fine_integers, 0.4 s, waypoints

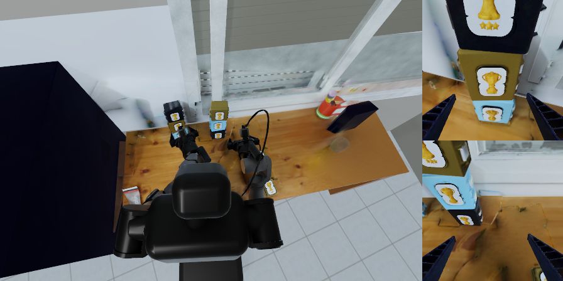R 439 -222 228, 80 12 -58, 14 -99 -2, 103. L 520 115 192, 87 37 -31, 39 -92 0, 103. Camera -36 -50 1242, 42 -1 -91, -5 -100 -1
43948,-22163,22844,-27179,-1767,-13950,10340,51951,11532,19198,-23183,-4718,-16813,10340

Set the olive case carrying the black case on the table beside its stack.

43960,-22144,22794,-27190,-1795,-13955,10340,57374,13762,19671,-23162,-4716,-16809,10340
